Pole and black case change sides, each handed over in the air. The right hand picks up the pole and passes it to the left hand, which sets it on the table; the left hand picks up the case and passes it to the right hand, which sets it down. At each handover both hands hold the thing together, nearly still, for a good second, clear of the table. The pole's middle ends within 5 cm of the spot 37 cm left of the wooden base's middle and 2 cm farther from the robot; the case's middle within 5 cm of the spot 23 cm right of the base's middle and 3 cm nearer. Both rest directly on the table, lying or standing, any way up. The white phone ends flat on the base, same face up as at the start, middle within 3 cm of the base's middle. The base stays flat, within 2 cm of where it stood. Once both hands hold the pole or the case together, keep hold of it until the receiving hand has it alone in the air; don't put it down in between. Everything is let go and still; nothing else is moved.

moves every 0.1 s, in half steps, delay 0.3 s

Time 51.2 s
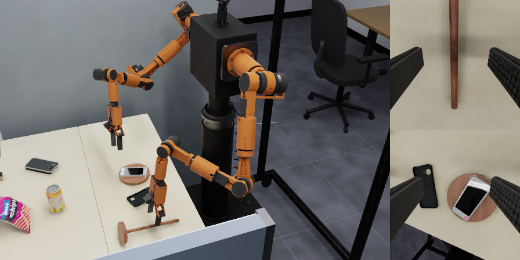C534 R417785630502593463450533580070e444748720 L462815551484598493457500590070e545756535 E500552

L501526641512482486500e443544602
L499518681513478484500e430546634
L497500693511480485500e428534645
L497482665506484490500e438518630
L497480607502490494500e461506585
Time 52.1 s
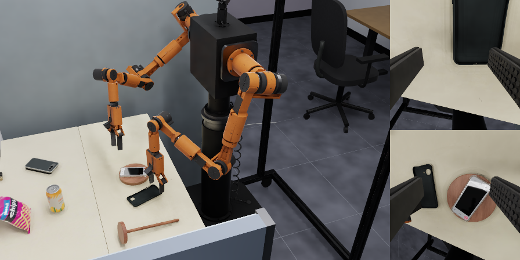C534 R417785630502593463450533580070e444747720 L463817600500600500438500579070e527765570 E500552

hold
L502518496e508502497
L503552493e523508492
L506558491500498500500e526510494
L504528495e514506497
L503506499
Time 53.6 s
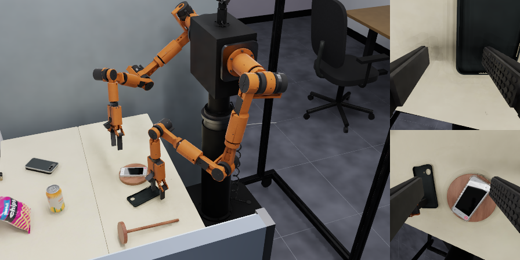C534 R417785630502593463450533580070e444747720 L464826599500600500437500578056e531767570 E500552

L500500500500500500472
L499500502500500500491
hold
hold
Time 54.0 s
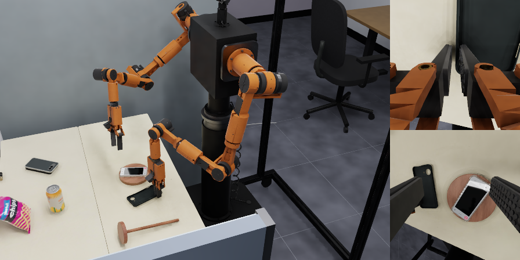C534 R417785630502593463450533580070e444747720 L463826599500600500437500578006e531767570 E500552

hold
L500494500
L500488500
L502484501
L500480500
L498478499
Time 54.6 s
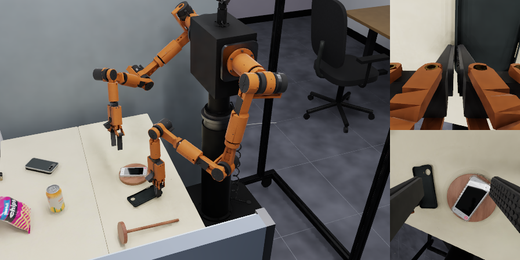C534 R417785630502593463450533580070e444747720 L464826599500600500438500578003e530767570 E500552

L500478500
L500478500
L499478502
L499480502
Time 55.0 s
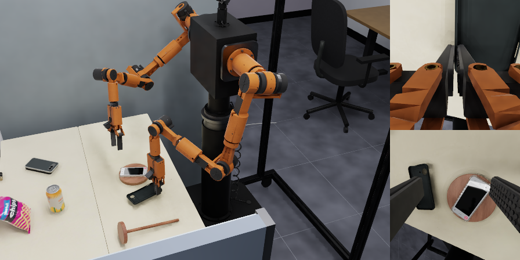C534 R417785630502593463450533580070e444747720 L463821599500600499438501578003e529766570 E500552

L500480500
L500488500
hold
hold
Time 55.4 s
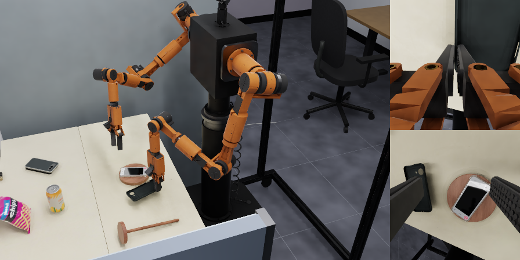C534 R417785630502593463450533580070e444747720 L463817599500600499438501578003e528765571 E500552

hold
L497498503500504500497e495498502
L490494513500516500497e485494505
L480488527503530499497e474488511
L471484538503540499497e463482515
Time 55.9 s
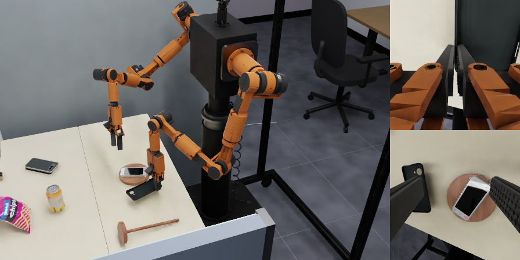C534 R417785630502593463450533580070e444747720 L463816599500600499438500578003e526765571 E500552

L466480547502550501497e456478519
L464476552502556501497e452474522
L463472554499558502497e450470523
L464470552499560502497e450468523
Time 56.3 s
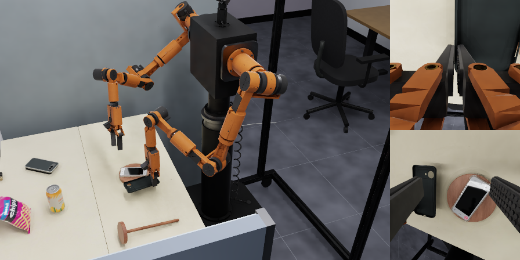C534 R417785630502593463450533580070e444747720 L459813605501600501460500591003e521762573 E500552

L467472549500558500497e452468522
L472474542500552500497e459470520
L477476536499542502497e466474519
L482482527499532502497e475480514
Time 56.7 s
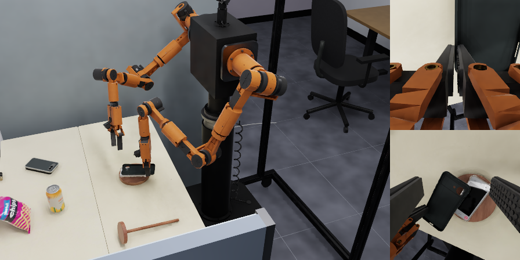C534 R417785630502593463450533580070e444747720 L451808616501600501504499600003e510756578 E500552

L491490516500520500497e484486508
L498496506e494494504
hold
hold
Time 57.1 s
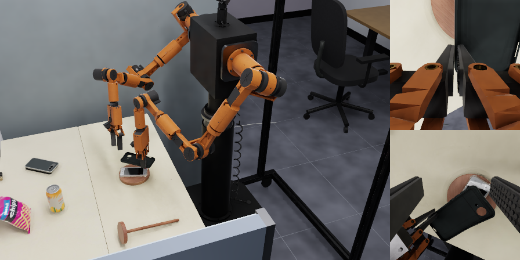C534 R417785630502593463450533580070e444747720 L447804623500600500533500594003e504752581 E500552

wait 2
R502502501501502498500e499498497
R506506507504508495500e501498498
R512510513506518490500e501498498
R518514520511526485500e501500498
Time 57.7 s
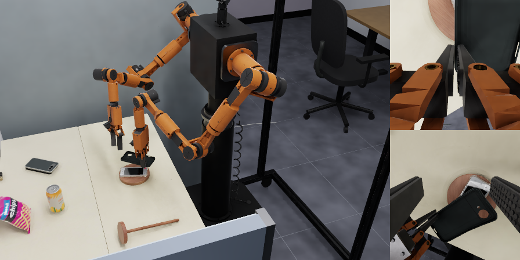C534 R417785630502593463451533580070e444747720 L447803624500600500535500594003e503751582 E500552

R522516524514530482500e502498496
R525518528515536480500e503500497
R527518530517540479500e503502497
R528518533520542478500e503500497
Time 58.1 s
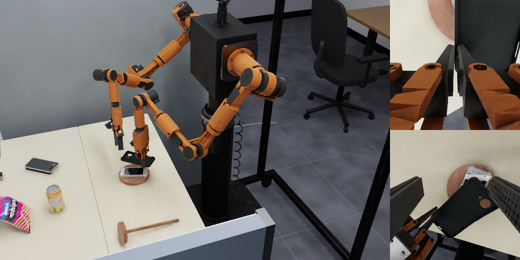C534 R420787633505595468468532589070e444748720 L447803624500600500535500594003e503751582 E500552

R527518535519542480500e503502499
R527516535520540482500e504502500
R526514532519538484500e503502499
R524510527518534488500e503502499
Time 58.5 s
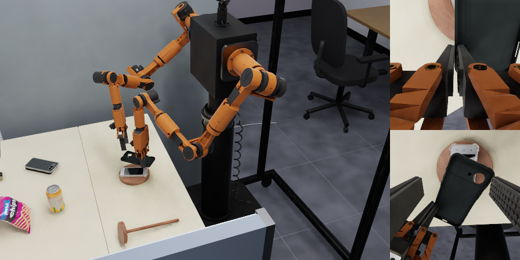C534 R426791640512597478502522597070e444747719 L447803624500600500535500594003e503751582 E500552

R519508523515528491500e503500499
R515504517511520494500e503500499
R508502512508512497500e501500498
R502502505e500500500
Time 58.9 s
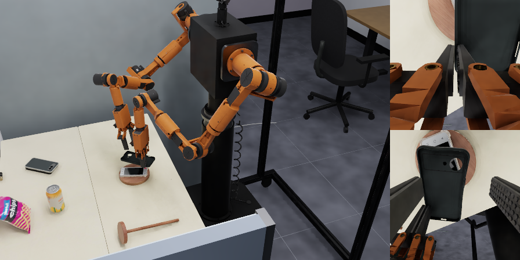C534 R431793647517598487531507595070e445748719 L447803624500600500535500594003e503751582 E500552

hold
hold
hold
hold
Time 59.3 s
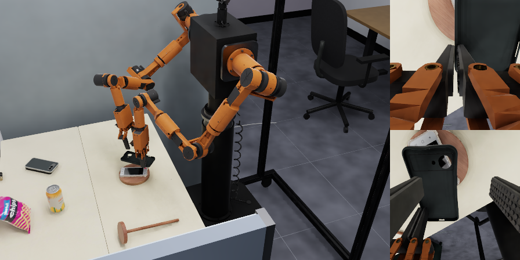C534 R433794649519598490538502592070e445748718 L447803624500600500535500594003e503751582 E500552

R506516496e506504500
R516550492502500496500e517514501
R519556490e520514499
R510526496e510506497
R502504501
R500500500
hold
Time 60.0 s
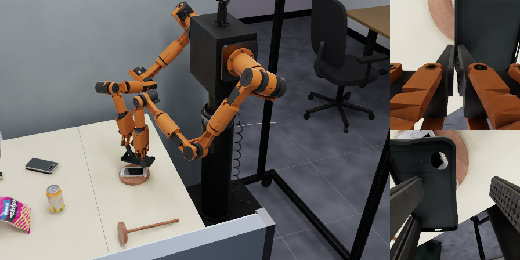C534 R436802648521597491539500592070e448750719 L447803624500600500535500594003e503751582 E500552

hold
R498500499502500501489
R498500499502500501489
R499498497500500500471
R498498495500500500479
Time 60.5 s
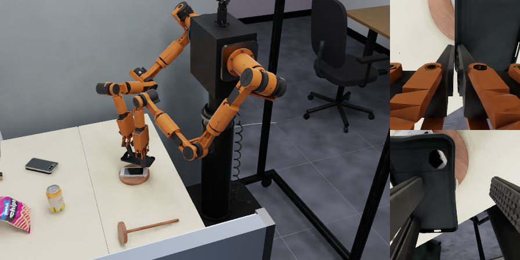C534 R436803648521597491538500592069e448751719 L447803624500600500535500594003e503751582 E500552

R497498497500500500488
R500500500500500500462
R500500500500500500463
R500500500502500501474
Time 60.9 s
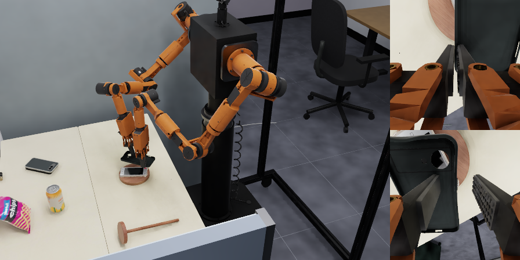C534 R436802647521597492538500592037e448750718 L447803624500600500535500594003e503751582 E500552

R500500500502500501494
hold
hold
hold
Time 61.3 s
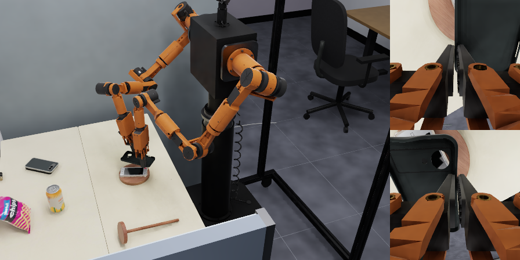C534 R436802647521597492539499592003e448750718 L447803624500600500535500594003e503751582 E500552

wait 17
L500500500500500500515
L500500500500500500515
L500498500500500500513
hold
hold
hold
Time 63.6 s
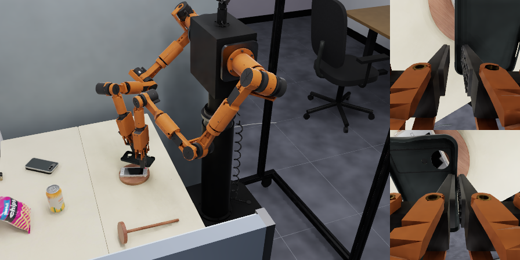C534 R436802647521598492539499592002e448750718 L447803624500600500535500594014e503751582 E500552

hold
L500494500
L500490500
L500484500
L500480500
L500478500500498500521
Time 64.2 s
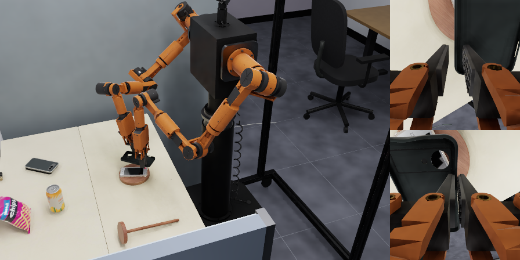C534 R436802647521598492539499592002e448750718 L447803624500600500535500594016e503751582 E500552

L500478500500498500521
L500478500500500500532
L500478500500500500521
L500478500500500500531
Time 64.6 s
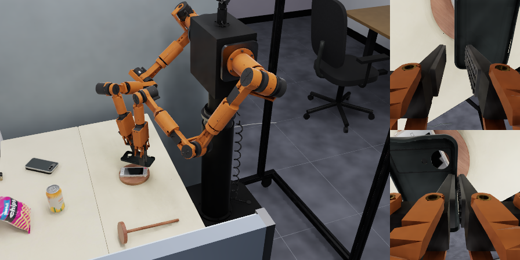C534 R436802647521598492539499592002e448750718 L447799624500600500535500594028e501750582 E500552

L498478499500500500521
L498488499500500500514
hold
hold
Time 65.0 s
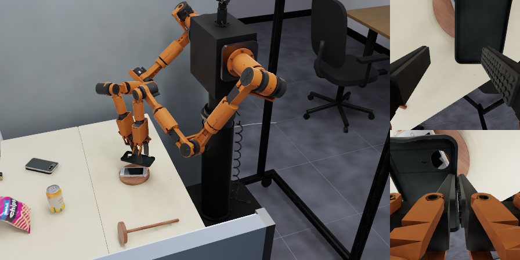C534 R436802647521598492539499592002e448750718 L447794624500600500535500594063e500748583 E500552

hold
R487510521499500497497e494508519
R457534580e486526570
R430556651499504497497e482544629
R423568704e489548670
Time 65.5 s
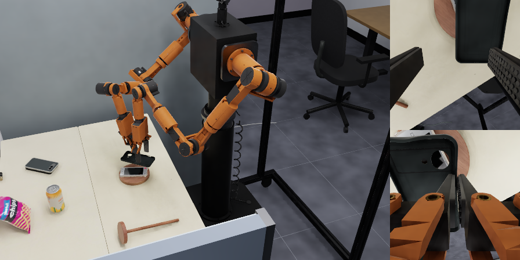C534 R435803648521597492538500592002e448751721 L446793624500600500535500594070e499747583 E500552

R428564728504502500497e499538681
R450548706506500502497e508522659
R474526636e511510606
R492510557e506502544
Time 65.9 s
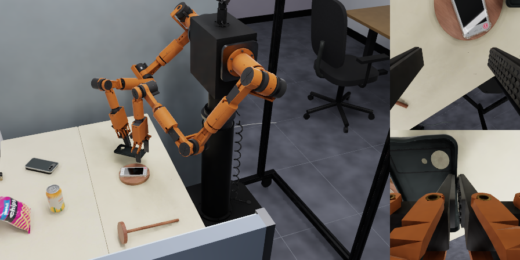C534 R421814681522597491538500592002e445758745 L446793624500600500535500594070e499747583 E500552

R500502511
hold
hold
hold
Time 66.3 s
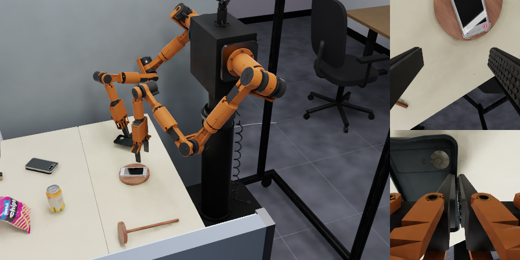C534 R417819705522597493538498592002e447761765 L446793624500600500535500594070e499747583 E500552

R500506500
R500510500
R500514500
R500518500
R500518500
R500514500
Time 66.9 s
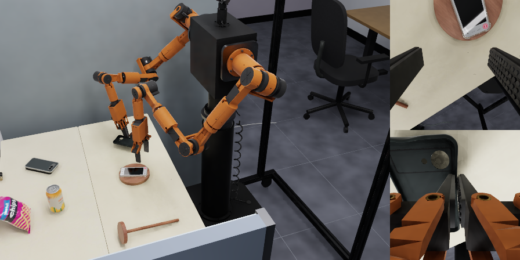C534 R416820704521597492538499592002e447761765 L446793624500600500535500594070e499747583 E500552

R500512500
R501510498
R503506499502500501515
R502502501502500501515
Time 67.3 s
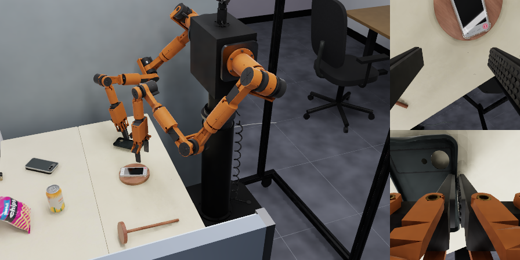C534 R416823704521597492538499592002e448761765 L446793624500600500535500594070e499747583 E500552

R500500500500500500513
hold
hold
hold
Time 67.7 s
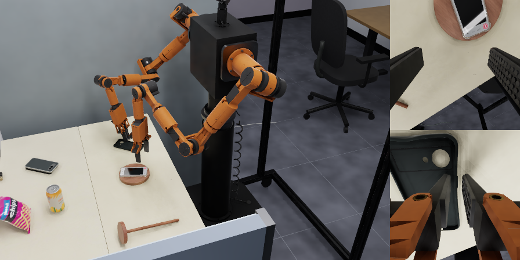C534 R416824704521598493538498592014e448762765 L446793624500600500535500594070e499747583 E500552

hold
R500494500
R500488500
R498484499500500500506
R500480500500500500506
R500478500500500500517
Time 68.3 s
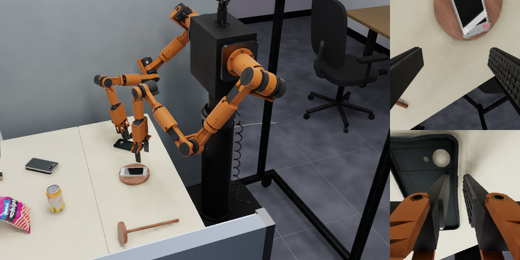C534 R416824704521598493538498592015e448762765 L446793624500600500535500594070e499747583 E500552

R498480499500500500514
R498480499500500500523
R501478498500500500516
R501478498500500500523
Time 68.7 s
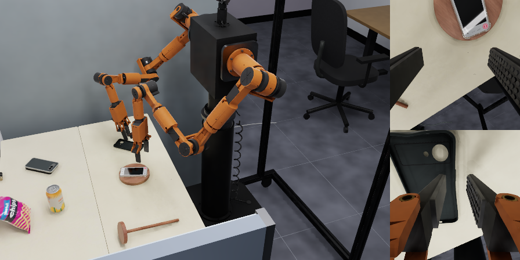C534 R417820704521597493538498592027e447761765 L446793624500600500535500594070e499747583 E500552

R498480499500500500515
R498480499500500500523
R500478500500500500516
R500488500500500500511
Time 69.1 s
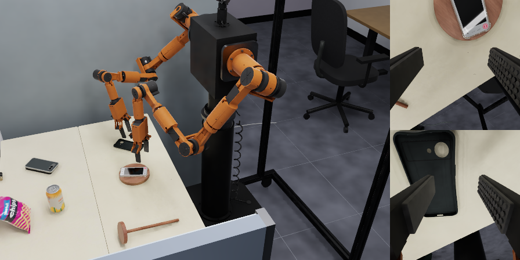C534 R417816704521597494538498592052e446760764 L446793624500600500535500594070e499747583 E500552

hold
hold
hold
hold
